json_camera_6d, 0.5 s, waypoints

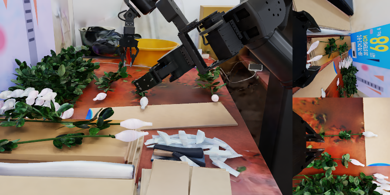R -86 -156 1390, -5 98 19, -100 -4 -6, 22. L -15 -34 706, -79 44 43, 30 -33 90, 107. Camera 452, 0 -94 -34
{"right": {"position": [-0.086, -0.156, 1.390], "rotation": [0.049, 0.194, -0.980, -0.997, -0.044, -0.058], "gripper": 0.022}, "left": {"position": [-0.015, -0.034, 0.706], "rotation": [-0.533, -0.837, -0.124, 0.304, -0.326, 0.895], "gripper": 0.107}}

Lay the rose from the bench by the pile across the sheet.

{"right": {"position": [-0.166, -0.165, 1.429], "rotation": [-0.045, 0.346, -0.937, -0.989, -0.149, -0.008], "gripper": 0.030}, "left": {"position": [-0.015, -0.034, 0.706], "rotation": [-0.533, -0.837, -0.124, 0.304, -0.326, 0.895], "gripper": 0.107}}
